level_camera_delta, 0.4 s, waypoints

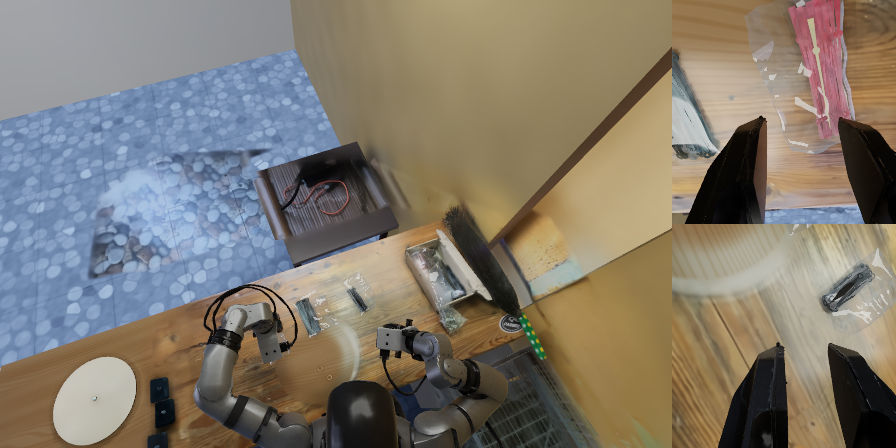R 126 930 182, -50 80 34, 12 -33 94, 23. L -184 967 192, -1 100 -1, -96 -1 -29, 40. Camera 1041, 0 88 48, 100 0 0

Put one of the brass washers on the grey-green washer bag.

R411548446482460453499 L502500499500502500500
